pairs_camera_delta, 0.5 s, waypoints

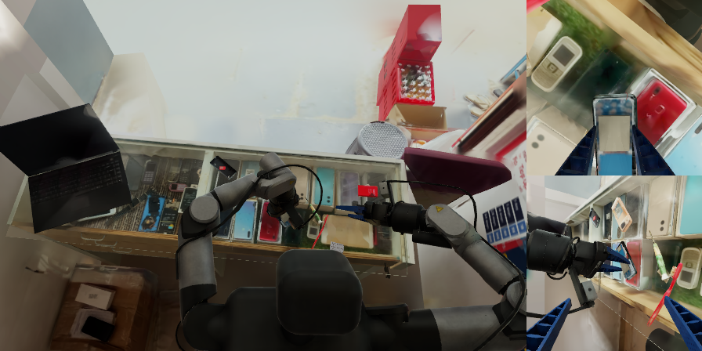R 270 120 1051, -79 -6 61, 56 33 76, 100. L 79 150 1203, 14 59 79, -84 49 -21, 35. Camera 1172, -2 -43 -90

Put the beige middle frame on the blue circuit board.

R: position x=+0 y=+0 z=+0 grip=+1 | L: position x=-3 y=-1 z=+3 rotation rx=+0.6 ry=-0.5 rz=+0.2 grip=+15
